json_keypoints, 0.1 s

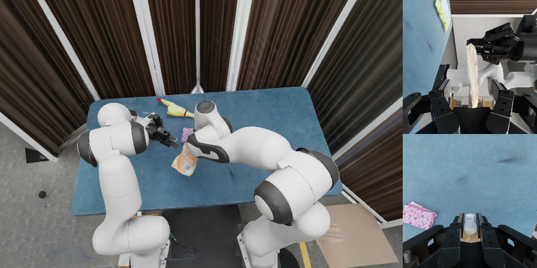R 408 -30 186, 0 -2 -100, -98 -21 0, 18. L 435 116 178, -51 -86 -1, 0 -1 100, 60. Camera -112 22 1262, 48 -3 -88, -6 -100 0
{"right": {"points": [407.4, -28.5, 305.6, 426.5, -26.2, 185.6, 389.0, -34.4, 185.6]}, "left": {"points": [495.2, 219.9, 179.4, 434.4, 115.8, 218.0, 434.7, 116.9, 137.7]}}

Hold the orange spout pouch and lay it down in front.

{"right": {"points": [407.4, -28.3, 305.5, 417.4, -28.1, 185.5, 397.9, -32.4, 185.6]}, "left": {"points": [493.1, 216.8, 180.1, 433.4, 112.6, 220.0, 433.4, 112.8, 140.0]}}
